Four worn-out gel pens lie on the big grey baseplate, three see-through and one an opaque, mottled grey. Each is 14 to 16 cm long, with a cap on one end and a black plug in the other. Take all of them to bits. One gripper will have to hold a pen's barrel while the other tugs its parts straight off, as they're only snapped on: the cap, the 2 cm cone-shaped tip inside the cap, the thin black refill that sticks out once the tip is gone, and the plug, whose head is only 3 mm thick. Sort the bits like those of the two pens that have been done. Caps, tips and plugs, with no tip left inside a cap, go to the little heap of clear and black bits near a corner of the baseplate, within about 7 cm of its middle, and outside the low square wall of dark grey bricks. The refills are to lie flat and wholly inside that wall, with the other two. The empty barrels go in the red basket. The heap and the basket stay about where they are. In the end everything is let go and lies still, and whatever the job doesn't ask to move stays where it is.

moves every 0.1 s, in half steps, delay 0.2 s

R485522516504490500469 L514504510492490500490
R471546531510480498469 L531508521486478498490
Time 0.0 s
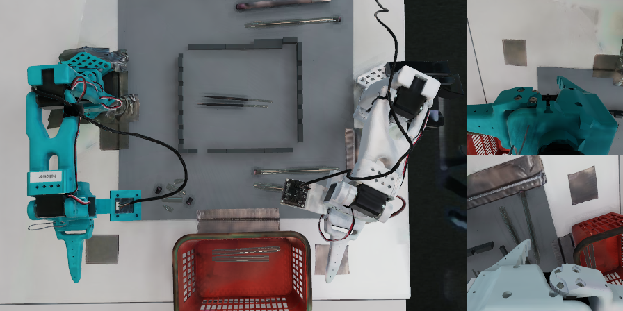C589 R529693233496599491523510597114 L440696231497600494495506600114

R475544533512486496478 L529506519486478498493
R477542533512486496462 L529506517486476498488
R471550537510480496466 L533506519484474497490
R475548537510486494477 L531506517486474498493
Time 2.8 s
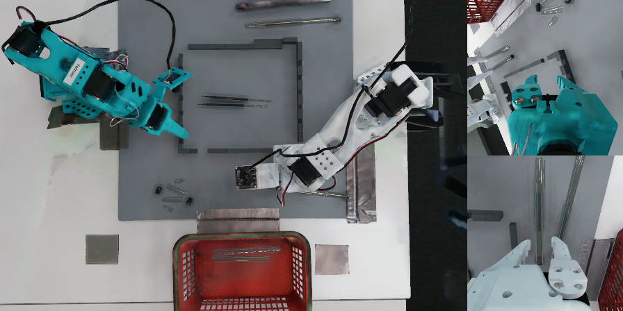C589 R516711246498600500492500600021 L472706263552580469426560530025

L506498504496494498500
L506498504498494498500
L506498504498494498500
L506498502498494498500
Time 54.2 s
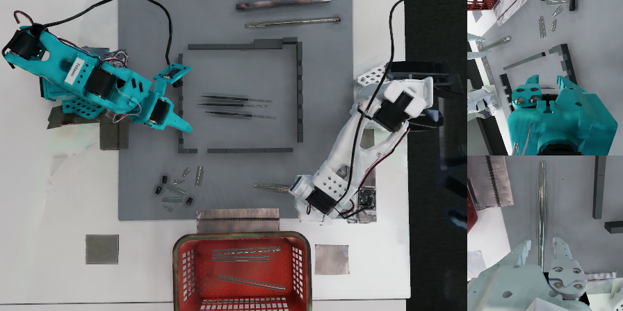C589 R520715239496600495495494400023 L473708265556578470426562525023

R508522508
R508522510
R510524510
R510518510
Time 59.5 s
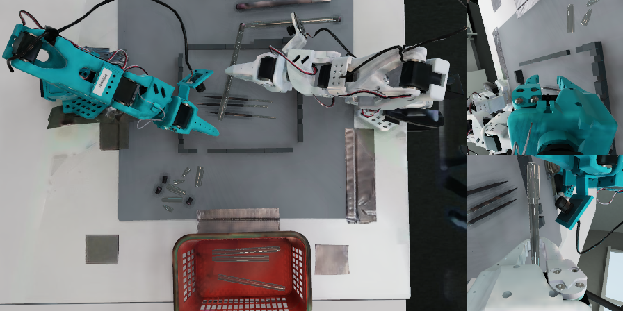C589 R488704288411545512543589487008 L485708264566570472432571516023

R494500508512498506493 L510500506
R496500504 L506500502
R496496502 L504498500
R496496502
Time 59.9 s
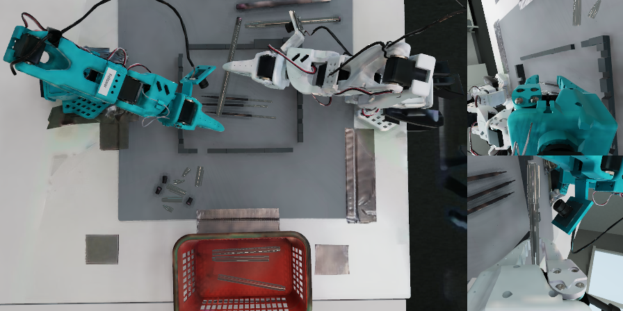C589 R488705289410541515541591494008 L486709265568569474432572514023

R496494502
R496494500
R496496500
R496496502
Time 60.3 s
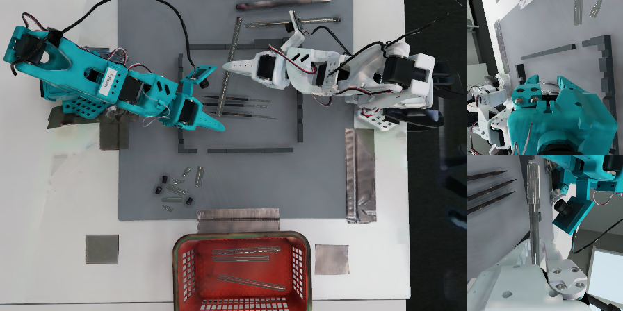C589 R488705289410541515541591494008 L487708265568568474432572514023

R498496502
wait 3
L506500514502494500500
L509502524506492498500
L507504526506492498500
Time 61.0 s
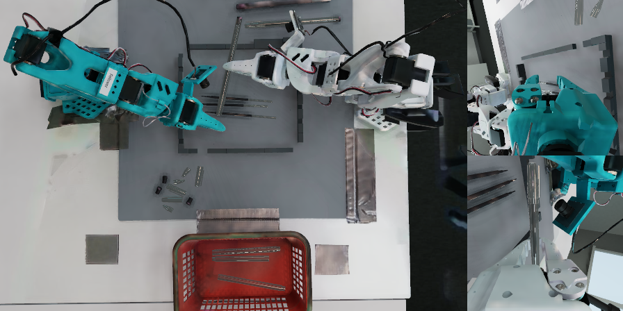C589 R488705289410541515541591494008 L487708266569568475433573513023

L503502516504494500500
L502502514504496500500
L502502514504496500500
L500504514504496502500
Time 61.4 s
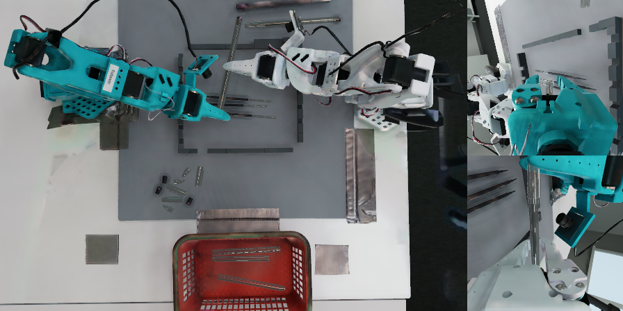C589 R488705289410541515541591494008 L489708270571568481434574513023

L500502510
L502500504
L504496500
L504496498500500502491
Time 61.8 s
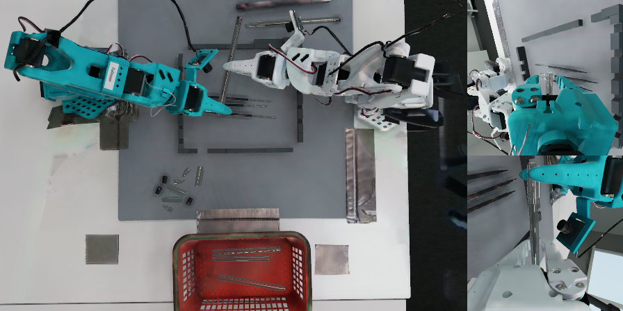C589 R488705289410541515541591494008 L489708272572567483434574513023

L502498498500500502491
L502498500500500500480
L500498500500500500484
L500498500500500500492
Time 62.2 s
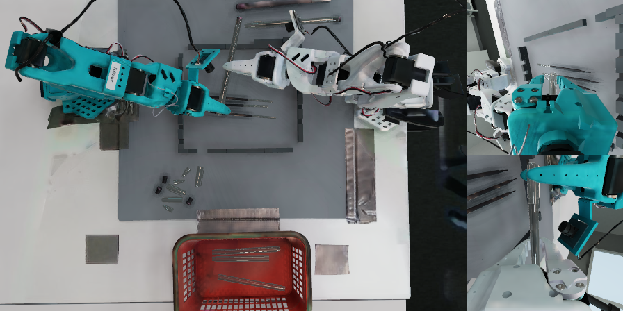C589 R488705289410541515541591494008 L490707272572568483434574513009

L500498500500500500493
L500498500500500500493
hold
hold
hold
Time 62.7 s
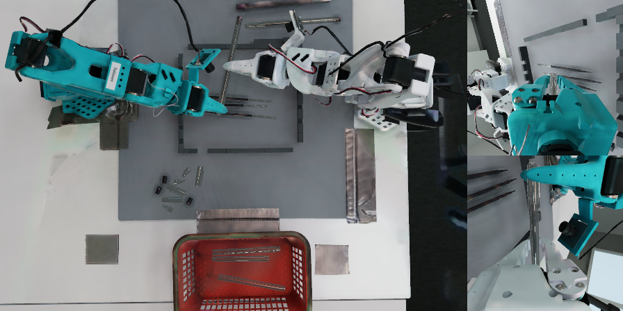C589 R488705289410541515541591494008 L490707272572568483433573513009

hold
L496500486496504502493
L495500474494508504493
L493500466492510502493
L492500456488514502493
L490502450490516504493
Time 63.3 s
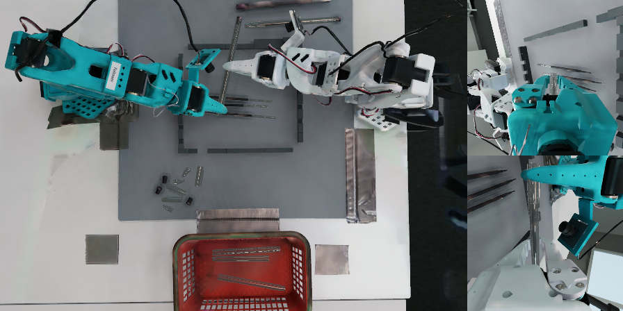C589 R487705288410541514540591495008 L490707271571568482433573511009

R502500506 L486502445490520504493
L476504443494524508493
R498500494 L470506443500526512493
R498500494 L460508445503530520493
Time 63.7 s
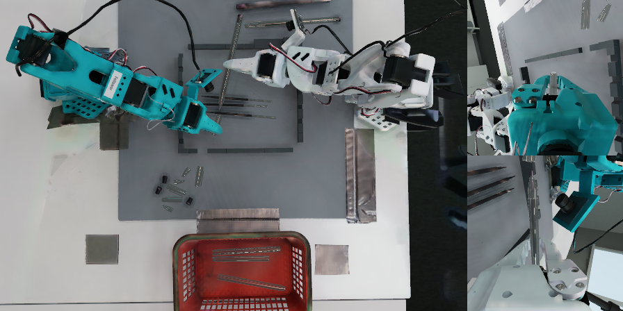C589 R488705290410541516540591494008 L488707261567568469433573515009

R498500494 L454510450505528522493
L454510454507526522493
L452510454509528522493
L451510456511528522493
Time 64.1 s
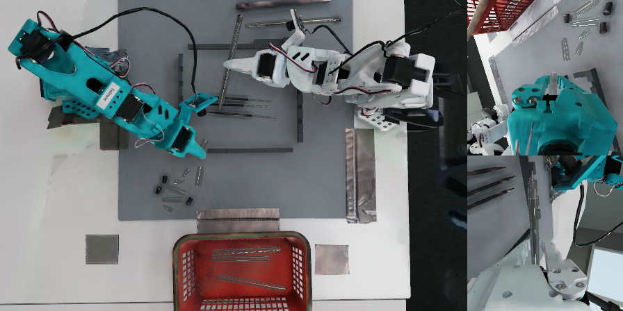C589 R488705290410541516540591494008 L480708251549578461428562532009

L449510456511526522493
L449512456513526520493
L449512456515528519493
L449514458517526519493
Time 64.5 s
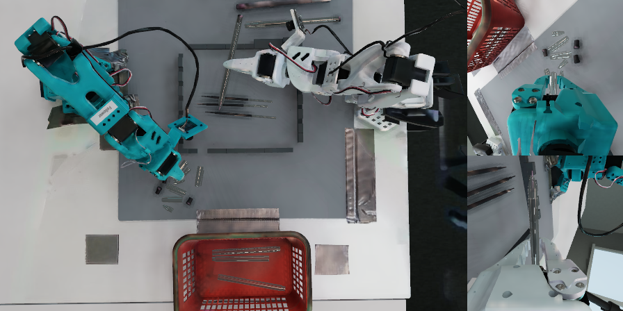C589 R488705290410541516540591494008 L470709242530587460428548550009

L453514464517524517493
L465512477514516510493
L473514481510512508493
L476518485510510508493
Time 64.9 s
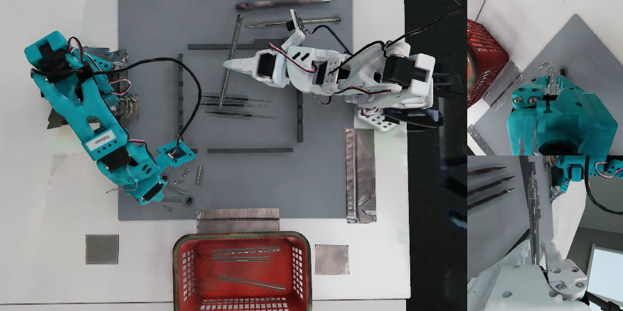C589 R488705290410541516540591494008 L463711235515593466433535565009

L478518487510508506493
L480516489508506506493
L482512491506506504493
L488514496504504502493
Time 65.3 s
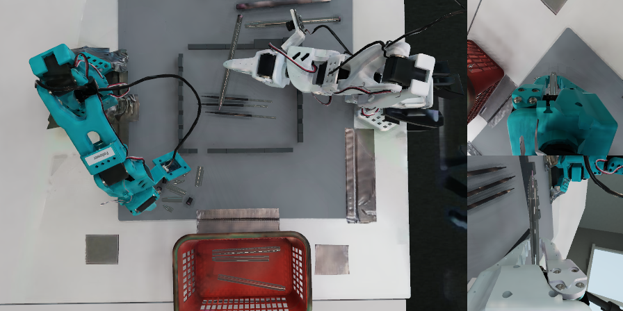C589 R488705290410541516540591494008 L459714232510595470436530570009

L494516500
L494518500
L494518500
L494514502502500502514
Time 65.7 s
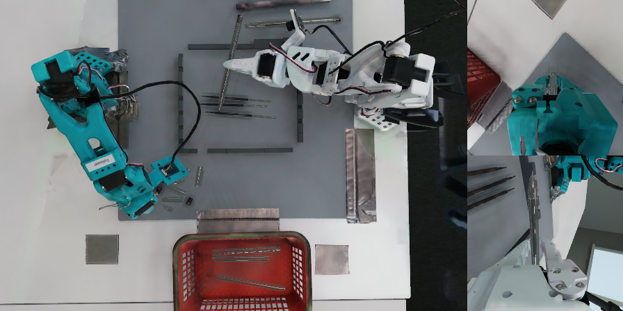C589 R488705290410541516540591494008 L459716231509595470436529572009

L494508502502500502510
L494504500502500502506
L494504500
L494504502
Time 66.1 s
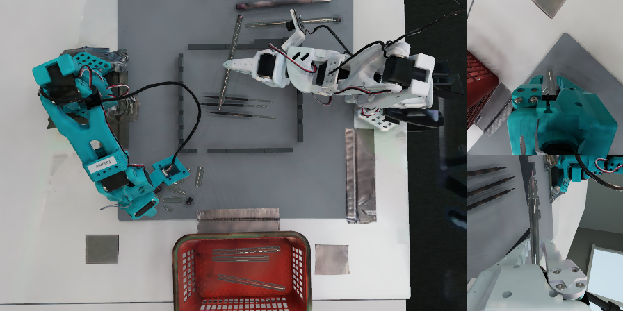C589 R488705290410541516540591494008 L459717231509595471436528572018

L494506502
L496502500
hold
hold
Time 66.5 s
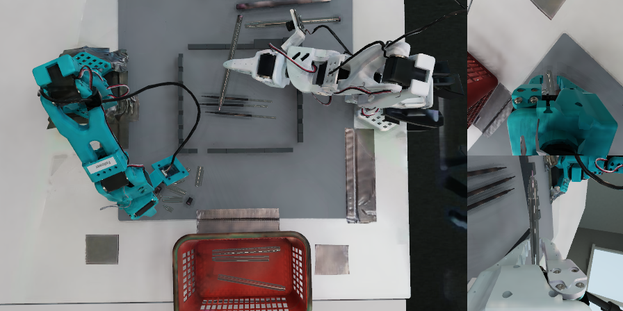C589 R488705290410541516540591494008 L458717231509595471436527572017

hold
L506482508498498498500
L511462516494496496500
L529462535486486490500
L544474550480476485500
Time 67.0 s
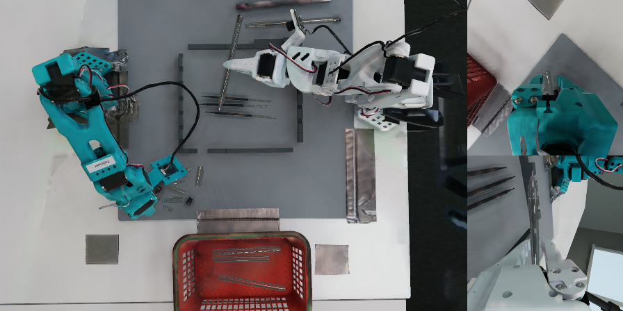C589 R488705290410541516540591494008 L458714232509595470436528571017

L533488537488484490500
L535486533486484486500
L543486543485476481500
L548486552485470479500
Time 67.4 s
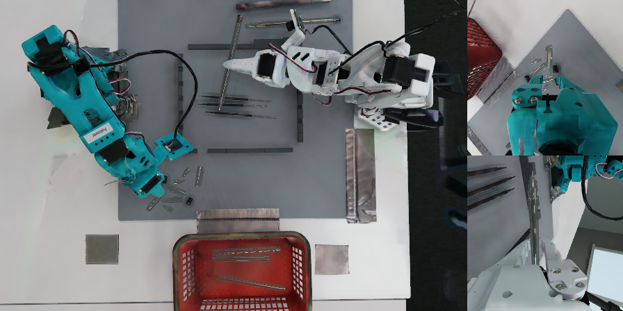C589 R488705290410541516540591494008 L464711241520591464430539560017

L548486552487472478500
L546488552489472476500
L546488552491470476500
L546488552493470476504
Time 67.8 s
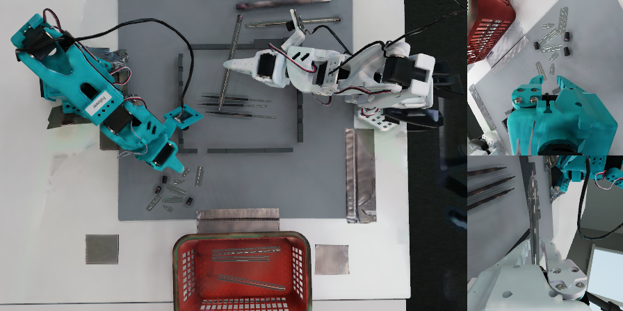C589 R488705290410541516540591494008 L473710251540583462427554541017

L544488554495470476500
L544490556497470474500
L542490553499472476500
L527494537500482486500
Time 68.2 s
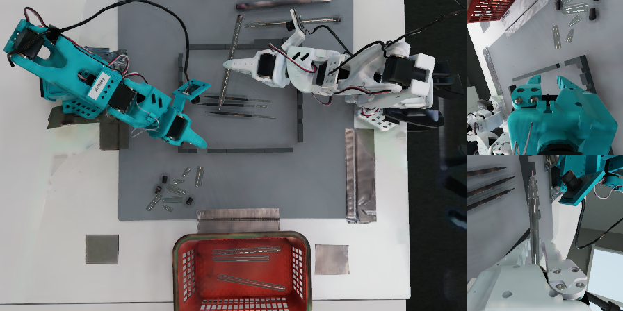C589 R488705290410541516540591494008 L482708261560573469430568523021

L519500533504486494500
L519504535506486496500
L519506535506486496500
L515504529504488496500
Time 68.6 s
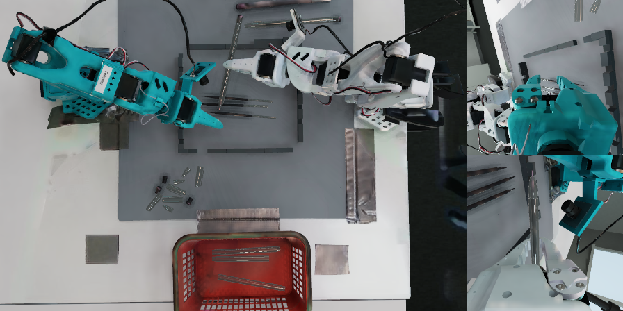C589 R488705290410541516540591494008 L487707268569568477433573516021

L511502524506490498500
L507498522506494498500
L507496522506494498500
L507496520506494498500
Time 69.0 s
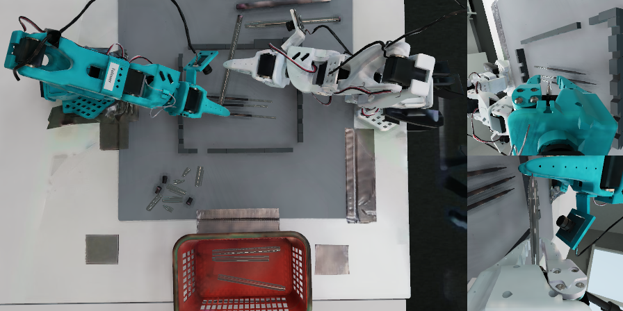C589 R488705290410541516540591494008 L489708272571569484433573514021

L506496514504496498500
L506496508502498498490
L506492506502498498490
L508492504502498498483
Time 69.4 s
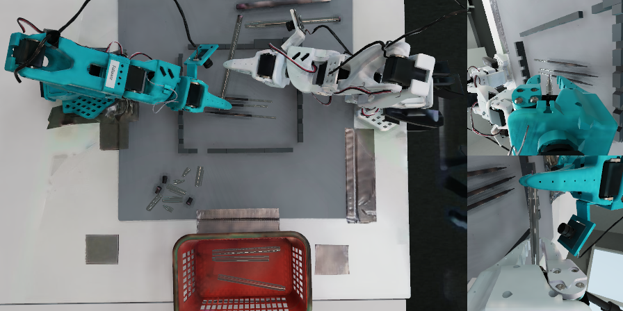C589 R488705290410541516540591494008 L490708274571569486433573514018

L508490504502498498488
L504496504
L502498504
L502498506
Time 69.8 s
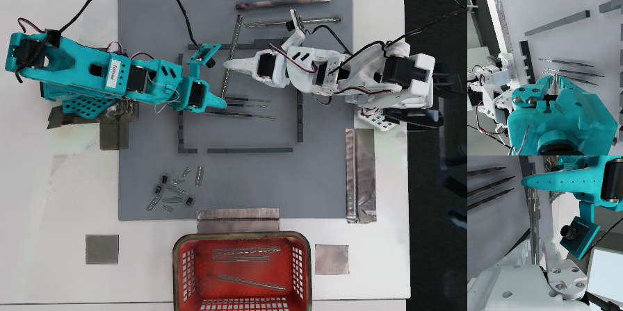C589 R488705290410541516540591494008 L491707274573567486434574514005

L502498506
L502500504
L502498504
L502498506
L502498504
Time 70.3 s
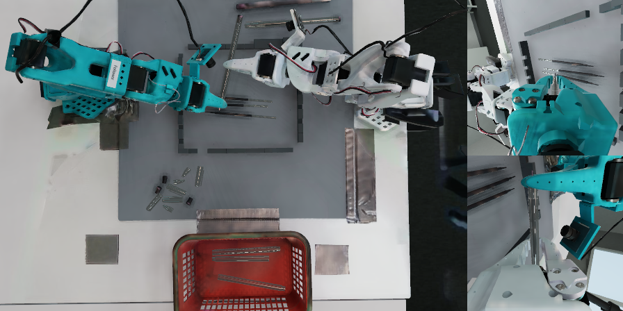C589 R488705290410541516540591494008 L491707274572568486434574514005

hold
hold
L498498492498502500496
L497500482494506500496
L495500470492508502496
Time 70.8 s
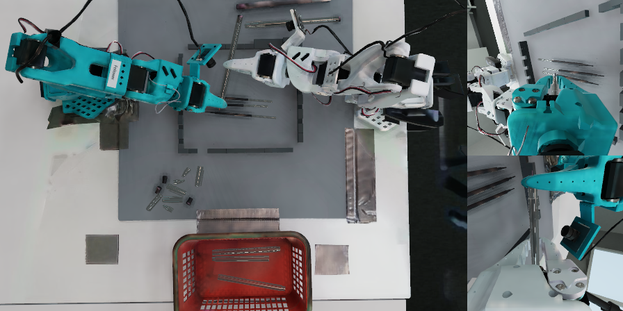C589 R488705290410541516540591494008 L491707274572568486433573515005

L491500464490510502496
L490500456490514502496
R502502506 L490502454490516504496
R504502508 L476506441490522512496
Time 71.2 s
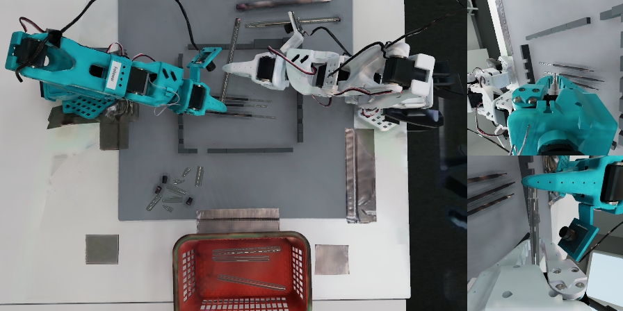C589 R487705288409540513540592496008 L491706271572567483433574511005

R502502510 L462510427491528522496
R502500512 L451514424493528532496
R500502492 L456510452495510536496
R498500494 L453512456499508538496
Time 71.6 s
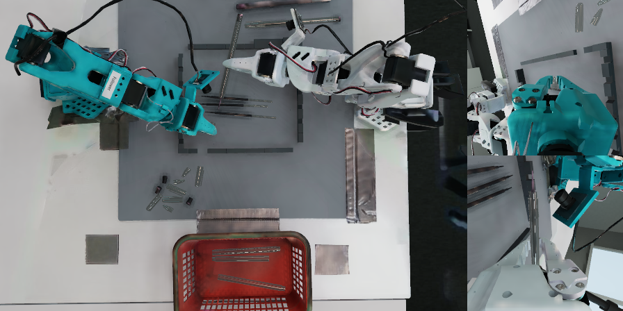C589 R488705290410540517539592494008 L485708260559575470426565516005

R498500494 L453512458501508536496
R500500496 L451516458505506538496
L453514460507506534496
L467510475507506522496
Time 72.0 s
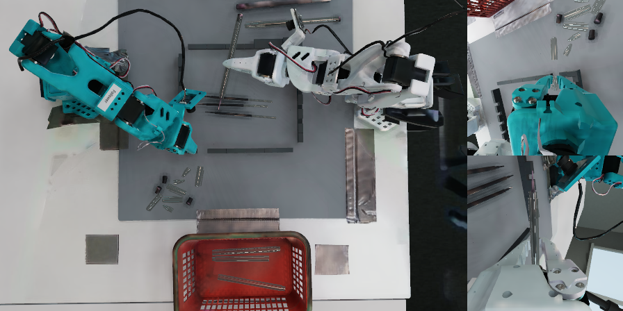C589 R488705290410540517540592494008 L476710253536588469411542517005

L475514481505506516496
L475518481507504516496
L475518481507504516496
L477514483506504512496
